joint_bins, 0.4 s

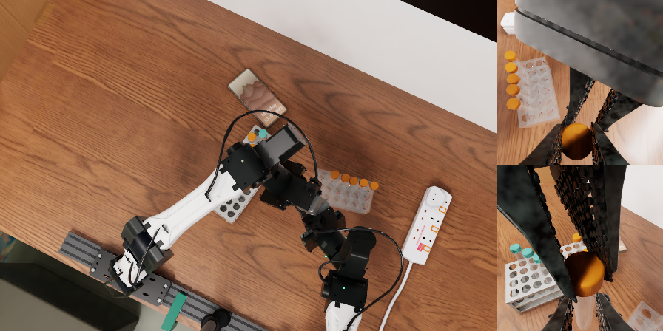R joints 12 75 47 -2 -44 -22, 333 -61 233, 47 80 -37, 86 -51 -1, 15. L joints -29 113 117 -73 40 57, 337 -56 273, -5 -68 -73, -100 5 2, 20. Camera 159 -11 1470, 16 8 -98, 44 -90 0

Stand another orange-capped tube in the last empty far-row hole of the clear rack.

128 128 126 129 128 128 28 128 128 128 128 128 128 96
